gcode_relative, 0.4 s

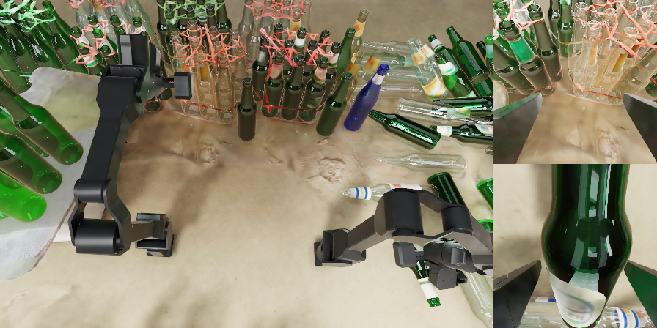R 30 -469 38, 33 6 -94, -16 99 1, 86. L 354 234 281, 75 1 -67, 2 -100 0, 85. Camera -174 -3 853, 47 1 -88, 5 -100 2

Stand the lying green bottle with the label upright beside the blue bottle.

T1 G91 G1 X0.1 Y-0.2 Z-9.8 A-0.2 B0.0 C0.2 S68.2
